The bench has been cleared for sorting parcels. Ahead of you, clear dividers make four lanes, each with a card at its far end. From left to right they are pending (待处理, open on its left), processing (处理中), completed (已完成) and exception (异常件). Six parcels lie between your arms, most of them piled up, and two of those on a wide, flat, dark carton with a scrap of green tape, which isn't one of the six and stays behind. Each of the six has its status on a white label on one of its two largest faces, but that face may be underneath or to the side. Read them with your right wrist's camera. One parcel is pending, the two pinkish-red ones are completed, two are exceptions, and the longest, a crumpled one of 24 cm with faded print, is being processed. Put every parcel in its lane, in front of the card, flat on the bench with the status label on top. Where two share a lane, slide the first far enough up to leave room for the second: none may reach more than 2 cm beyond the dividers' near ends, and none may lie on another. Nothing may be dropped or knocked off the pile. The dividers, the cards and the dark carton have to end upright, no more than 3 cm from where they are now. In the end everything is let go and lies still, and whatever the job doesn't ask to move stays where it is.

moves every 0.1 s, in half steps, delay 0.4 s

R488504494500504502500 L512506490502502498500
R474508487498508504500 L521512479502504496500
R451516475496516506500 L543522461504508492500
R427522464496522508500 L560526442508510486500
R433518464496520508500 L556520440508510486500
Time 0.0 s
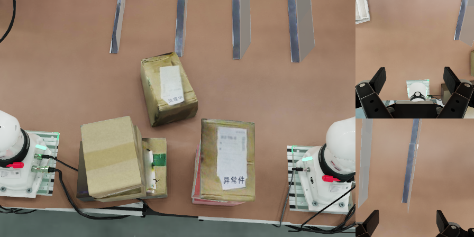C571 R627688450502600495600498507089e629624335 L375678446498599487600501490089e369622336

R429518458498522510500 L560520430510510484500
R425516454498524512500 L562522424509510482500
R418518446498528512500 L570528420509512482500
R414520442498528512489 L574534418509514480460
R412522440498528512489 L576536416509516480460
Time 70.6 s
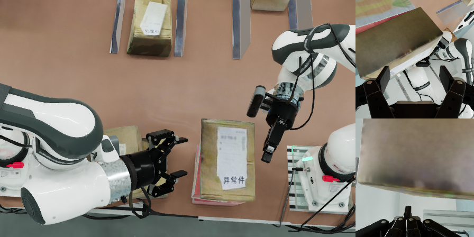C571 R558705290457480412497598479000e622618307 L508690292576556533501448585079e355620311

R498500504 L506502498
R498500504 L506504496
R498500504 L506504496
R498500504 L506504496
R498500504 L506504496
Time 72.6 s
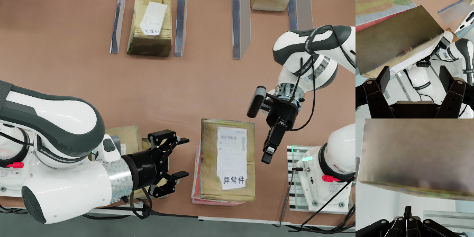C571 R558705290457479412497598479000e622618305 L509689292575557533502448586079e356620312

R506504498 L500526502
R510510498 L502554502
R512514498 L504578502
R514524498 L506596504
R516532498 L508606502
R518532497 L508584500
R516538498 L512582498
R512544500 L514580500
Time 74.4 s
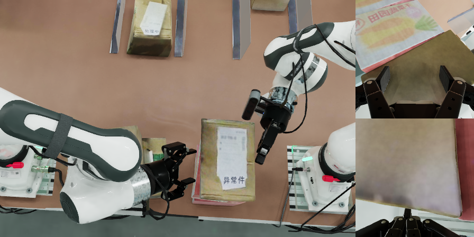C571 R554712291457478413495597478000e619620319 L517718291574559532503449586079e377619310

R458506515504508496500 L538478505504500490500
R454504517504510496500 L542474505504500490500
R461484519504512496500 L536454507504500490500
R469466519506512496500 L530436509504500490500
R473450527506512496500 L535420517504500490500
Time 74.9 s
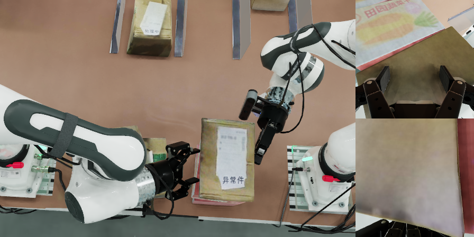C571 R554712291457478412495597478000e619620318 L518717292574559533503449586079e377620310

R475436535506512496500 L539406523506500490500
R479434545506514496500 L543404533506498492500
R483438552508516498500 L547408539506498492500
R483450548508514498500 L547420537504500492500
R485460542506512498500 L547432533504500492500
R483470536504510496500 L547442527502502492500
R483474533504508496500 L547446523502502492500
R481478529504508496500 L544450517502502492500
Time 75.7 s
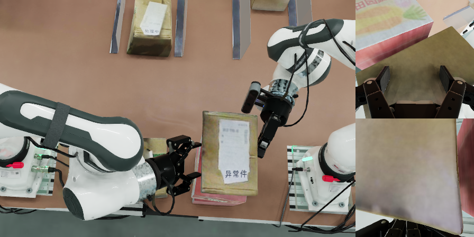C571 R555705296455479413494598479000e621619312 L519710296574558535501448585079e375619310

R479478525504506496500 L542450515502502492500
R477480521504506496500 L540452511504502492500
R477480519506506496500 L540452509504502494500
R477480519506506496500 L540452509504502494500
R477480519506506496500 L540452509504502492500
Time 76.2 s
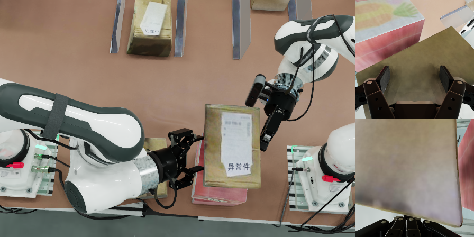C571 R556703298454478414494598479000e622619309 L520708299574558535500448585079e374619310

R477480519506506496500 L540452509502502492500
R477482519504506496500 L540452509502502492500
R483480523506506496500 L543448521504502494500
R489480524506506496500 L545442531506504494500
R493476538506510498500 L551438543506502492500
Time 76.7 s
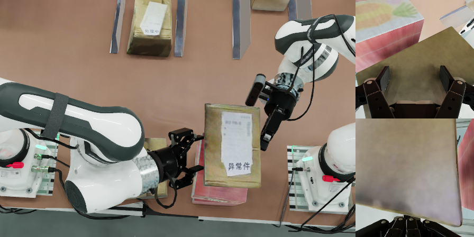C571 R556703298454479414494598479000e623619309 L520708299574558535501448585079e374619311

R495472552506512500500 L558436552506500492500
R500470566506516504500 L564434564508498490500
R504470576506518506500 L570434572510496490500
R508474586508518508500 L576436584510496490500
R515478592506520510500 L583442594510496490500
R517482596506518512500 L587452600508494490500
R519488596502518514500 L589460603508494490500
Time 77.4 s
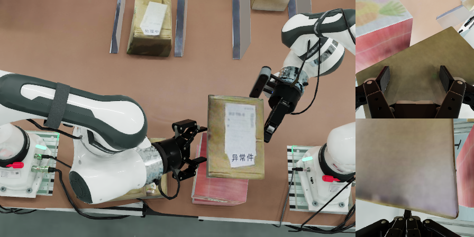C571 R559700308448478417490597480000e624619311 L523704307573557538499446584079e375619311

R510492568500512510500 L578466580506496492500
R510498566498512512500 L580472580506496492500
R512502568498512514500 L582472584506496492500
R507500550498508512500 L576472568506500492500
R512504556496510514500 L582476576504498492500
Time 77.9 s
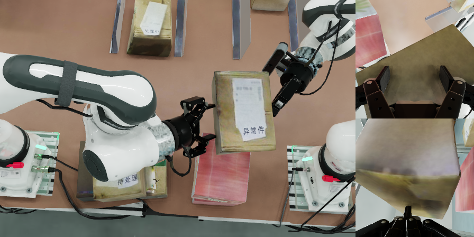C571 R564698323440478423483598486000e627619315 L529701321572556542494444583079e378619313

R514510560496514514500 L586482582502498494500
R509508546496510512500 L580478568504500494500
R513516546494514512500 L588488572500500494500
R517524546492516512500 L594496575498500496500
R513520532492512510500 L588494562
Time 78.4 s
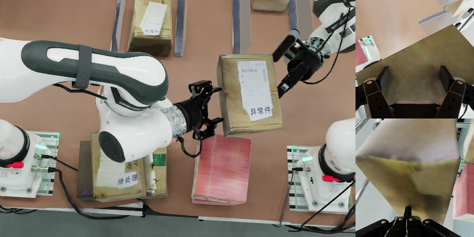C571 R569699336434474430475596487000e629621325 L534703332569556545491445583079e384620315

R517530528490516508500 L594506563496500496500
R521538521490518506500 L600516561494500496500
R514534510492514506500 L594510551494502496500
R516544502492516500500 L597522547492504498500
R518554495492518496500 L601532545492504498500
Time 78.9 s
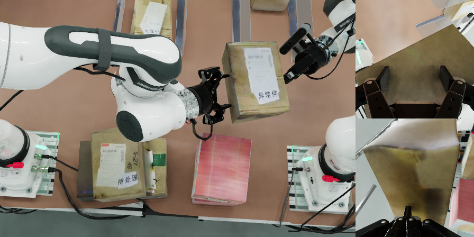C571 R576705348425467443468594487000e633626337 L541708344567559545490447585079e393623319

R510546490494512494500 L593522535494504496500
R510552484494514490500 L597530533494504496500
R509556480494514486500 L601536531494506496500
R501546476496510486500 L593524523494506496500
R503548476497512480500 L597530525496508496500
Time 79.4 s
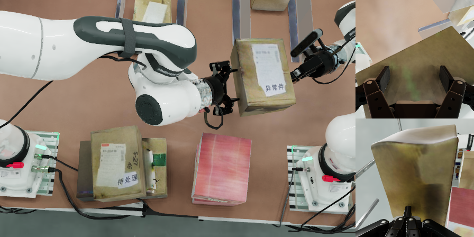C571 R583713353418464456466593486000e638630345 L548716351566563542492451587079e402627323

R501550476497512476500 L599536525496510496500
R495538472499510478500 L593524519498508494500
R495538478499510474500 L595528523500510494500
R495538482499508468500 L599532527502510494500
R487524478499504472500 L593520521502510492500
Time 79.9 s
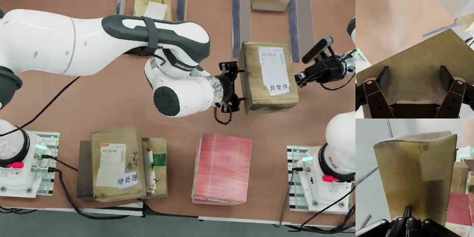C571 R590725357409474469476596488000e643632348 L555729356564567538495454589079e414634327

R488522484501504468500 L595524527504510492500
R488522488503506464500 L597530533508512492500
R479508483503504470500 L591514525508512490500
R480512489503504468500 L595520531510512490500
R478518493505504466500 L597522533512514490500
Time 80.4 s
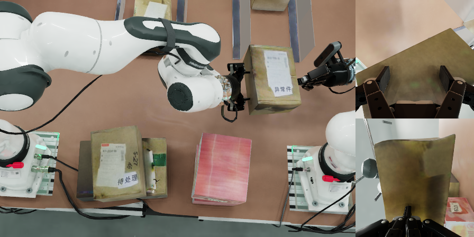C571 R596738361403492477494599490000e645631345 L562741360562569536499454589079e423642331

R480532501505504462500 L603528535512514488500
R478538507505506462500 L605534537512514488500
R474538507503504470500 L601530533510512486500
R464532503501502478500 L593520525510510486500
R456522499500500488500 L585506518508508484500
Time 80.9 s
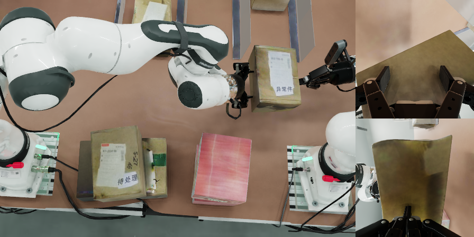C571 R602748365403514482516599494000e644628340 L567751367562569538502451587079e430651334

R448514495 L576492508506508484500
R444510492496498500500 L572482500503506482500
R442508492496498504500 L570474494501506482500
R440506492496496506500 L568468490501506482500
R440504492498496508500 L566462490501506482500
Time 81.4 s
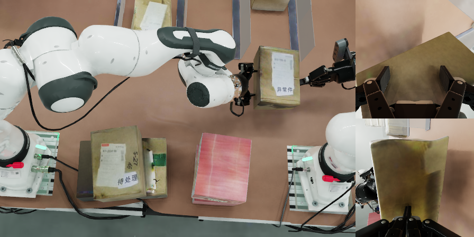C571 R607759370407534486534594498000e643627338 L572764374562568539505447585079e437662337

R440502492498494510500 L566460488501506482500
R440502494498494510500 L564460488501506482500
R440502494498494510500 L564460486499506482500
R440500494498494510500 L564460486499504482500
R440494492498494510500 L564456486499504482500
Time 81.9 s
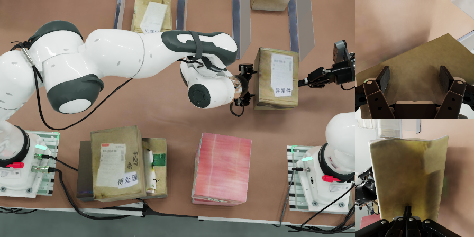C571 R608763371407536487536593497000e643628341 L573769375562568539506446584079e439667338

R440490492498494510500 L562450486499504482500
R440486492498496510500 L562448486501504482500
R438482492500496510500 L562446486501504482500
R438482490500496510500 L562444486501504482500
R438480490500496510500 L562446486501504482500
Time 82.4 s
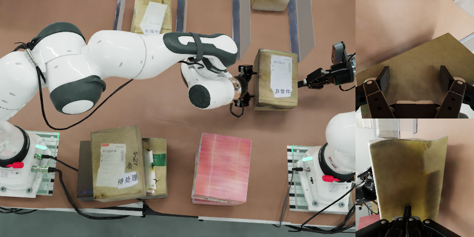C571 R608766371407535487536593497000e644630344 L573771375562568539506447584079e439668339

R438480490498494510500 L560446486501504482500
R438480488498494510500 L560446486501504482500
R436478498498492510500 L556444494500502484500
R434478506496490510500 L550444501500500484500
R431476522496490510500 L550444517500500484500
R429474536494490512500 L551444527500500484500
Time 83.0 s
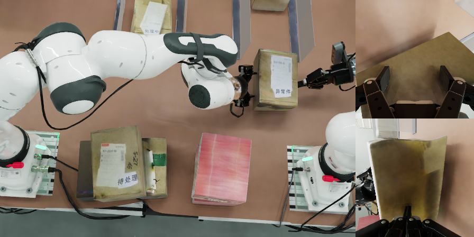C571 R609766371407536487536593497000e644631345 L573771375562568539505446584079e439668339

R431474550492492512500 L555446540500502484500
R432474556492494512500 L557450548500504486500
R433482548492494514500 L559462546500504486500
R435490536492494514500 L559474538500504486500
R436496516492496514500 L559484520500502486500
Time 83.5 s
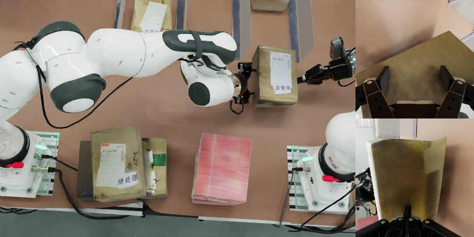C571 R608766377408537486537593499000e644632347 L573770380562567540504446584079e439669340

R440500500494496514500 L556490504500502486500
R442500492494496514500 L554490496500502486500
R442496490496496512500 L552486495500502486500
R444492492498496512500 L550480495500502486500
R446490492498496510500 L548476495502502486500
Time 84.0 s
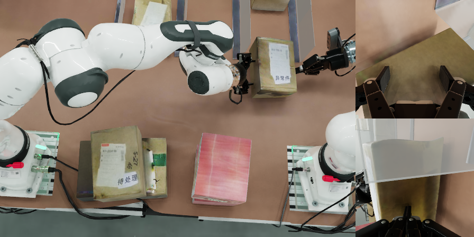C571 R608770386408537485538593499000e644635352 L573772388562567540504446584079e439672344

R448494493498496510500 L548476491500502486500
R450498493498496508500 L546480489500502488500
R452502493500496508500 L546480489500502488500
R452502493500496508500 L546478487500504488500
R452502493500498508500 L548474487500504488500
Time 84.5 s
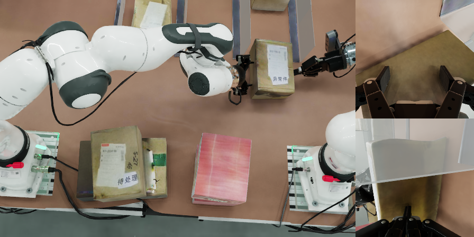C571 R608772386408536485537593498000e644638355 L573776389561568541503446584079e440675344

R454502493498498506500 L548472485500504486500
R454502493498498506500 L548470485500504486500
R454502495498498506500 L548468483502504486500
R454500495498498506500 L548466483502504486500
R456500495498496506500 L548466483502504486500
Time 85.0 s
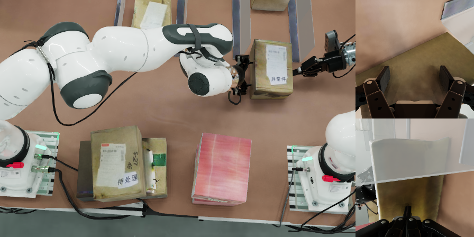C571 R608772386408536485536593498000e644638355 L573778389561568541503447584079e440676345

R456500495498496506500 L548466483502504488500
R456500495498496506500 L548466483502504488500
R466500495500498504500 L536474487502504490500
R478500497 L524484489500502494500
R490500498500500502500 L512492494500502496500
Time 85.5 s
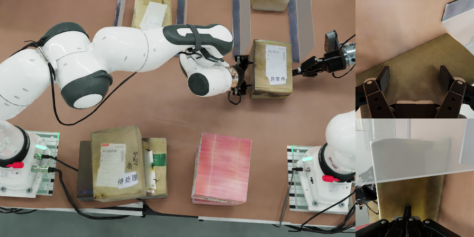C571 R608772386408535485536593498000e644638355 L573778389561568541503447585079e440676345

R500500500500500500500 L500502498500500500500
R514482504498500496500 L486492498
R526464507498498494500 L472482497
R531442519491496480500 L458466495
R533422527487492468500 L444450494
R519410531483490456540 L438440492
R503410532485490448540 L436436488
R485420524484490444540 L440440486
R474430515484492442540 L442446484
R466440501484494442540 L446452484
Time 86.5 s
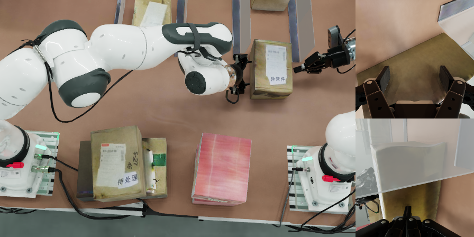C571 R612767390411542481544590493000e642635351 L570774390562567540504446584079e439672344

R462446491486496442531 L450456483
R457448479488498442518 L452460483
R455448471490500442505 L456460483
R453448461494502442500 L458460485
R451448457496502442500 L460460485
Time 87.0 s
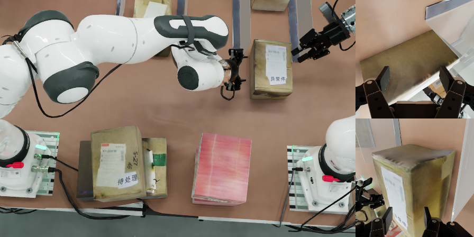C571 R605756395433567467573567487069e633625335 L564764388562568540504446584079e434661343

R451452449500504442500 L460462485
R448454445502504442500 L462464485
R450458439506506442500 L462466485
R452462437508506442500 L464468485
R456468433512506442500 L466470487
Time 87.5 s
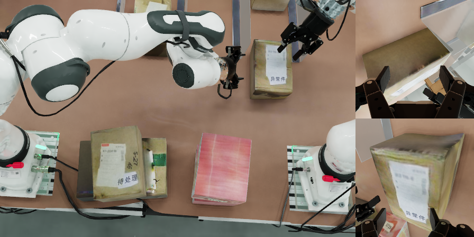C571 R593750390456580460590541484071e629621324 L561758387562567540503446584079e431656341

R460474431516504442500 L466472487
R470484427522504443500 L468474487
R476492425526502445500 L468476487
R496510424533500449500 L470478487
R510526426539498451500 L470480487
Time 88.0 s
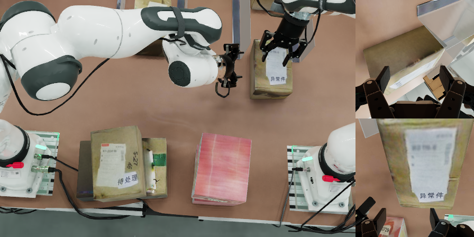C571 R580745379486590459598507483071e625619313 L559753386562567541503446584079e428651340

R521520451533498467500 L472486489
R537530461535496473500 L474488489
R549538469537494477500 L476488489
R551540475537494479500 L476490489
R555550474539492481500 L476490489
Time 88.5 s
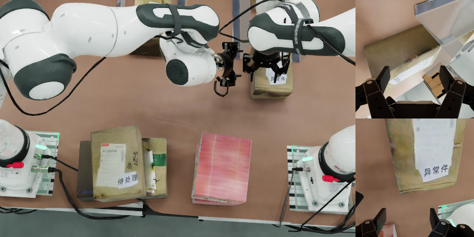C571 R573749363516594469596478485071e622618305 L558750386562567541503446584079e426649339

R560556482542490483500 L478490489
R566562486542488483500 L478490491
R556540494534490487500 L478492491
R552542511532492491500 L478492491
R549548529530492493500 L478494491
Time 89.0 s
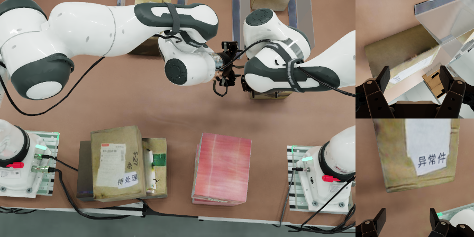C571 R579760355529594483594469487071e621619300 L557749385562567541503446584079e426648339

R543542533526494495500 L478494491
R533536543516496500500 L482494493
R520526555510496504500 L486494494
R512514580508498508500 L492496496
R509508596506502510500
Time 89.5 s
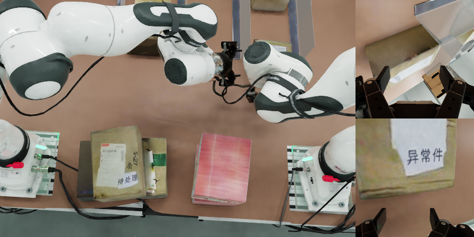C571 R587770355536593500593464488071e620619300 L556749385562568540503447585079e425647339

R504502584506502510500
R503498592504502510500 L504504502
R503496600504500512500 L506502502
R503496588506498510500 L506502502
R507496596506498510500 L506502502
